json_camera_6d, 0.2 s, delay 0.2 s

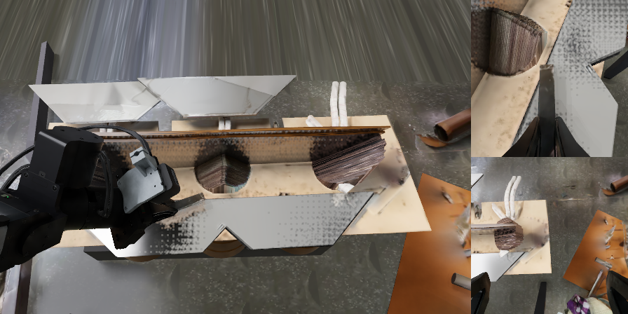R 349 -80 342, -5 0 100, 100 -1 5, 98. L -111 82 539, 65 11 75, 40 79 -47, 14. Camera 563, 4 -48 -88
{"right": {"position": [0.349, -0.080, 0.342], "rotation": [-0.009, -1.000, 0.000, 0.998, -0.009, 0.055], "gripper": 0.098}, "left": {"position": [-0.111, 0.082, 0.539], "rotation": [0.641, -0.605, -0.472, 0.400, 0.789, -0.467], "gripper": 0.014}}

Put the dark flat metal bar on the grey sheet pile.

{"right": {"position": [0.349, -0.080, 0.341], "rotation": [-0.009, -1.000, -0.001, 0.998, -0.009, 0.055], "gripper": 0.098}, "left": {"position": [-0.052, 0.075, 0.519], "rotation": [0.644, -0.539, -0.543, 0.325, 0.835, -0.444], "gripper": 0.000}}
